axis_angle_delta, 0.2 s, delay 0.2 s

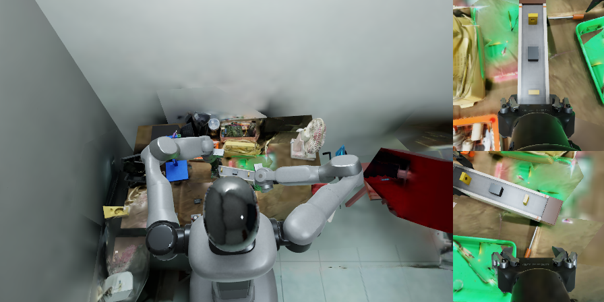R 349 -155 70, 16 4 -99, 9 -100 -3, 88. L 501 32 26, -7 -26 -96, -97 25 0, 65. Camera -193 9 1502, 49 -1 -87, -6 -100 -2

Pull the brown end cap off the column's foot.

right position: 2.3 -1.6 1.5; rotation: 0.01 -0.08 1.00 17.1; gripper: 9.0
left position: 0.0 0.0 0.0; rotation: 0.14 0.20 0.97 0.1; gripper: 2.4
